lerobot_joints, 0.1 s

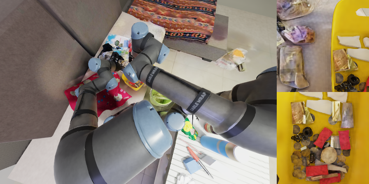R joints -45 -85 -114 -71 90 82, 400 12 204, 0 0 -100, -60 -80 0, 88. L joints -61 -81 -140 -38 53 62, 466 121 132, 43 -45 -78, -63 -77 10, 78. Camera 43 44 785, 28 -4 -96, -5 -100 3
{"right_j1.pos": -44.9, "right_j2.pos": -84.9, "right_j3.pos": -114.0, "right_j4.pos": -71.2, "right_j5.pos": 90.0, "right_j6.pos": 82.1, "right_grip.pos": 100, "left_j1.pos": -60.8, "left_j2.pos": -80.7, "left_j3.pos": -139.9, "left_j4.pos": -38.3, "left_j5.pos": 52.8, "left_j6.pos": 62.2, "left_grip.pos": 89}

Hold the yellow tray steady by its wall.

{"right_j1.pos": -44.5, "right_j2.pos": -85.6, "right_j3.pos": -116.4, "right_j4.pos": -68.1, "right_j5.pos": 90.0, "right_j6.pos": 83.9, "right_grip.pos": 92, "left_j1.pos": -62.0, "left_j2.pos": -83.8, "left_j3.pos": -141.5, "left_j4.pos": -32.9, "left_j5.pos": 53.1, "left_j6.pos": 60.6, "left_grip.pos": 67}
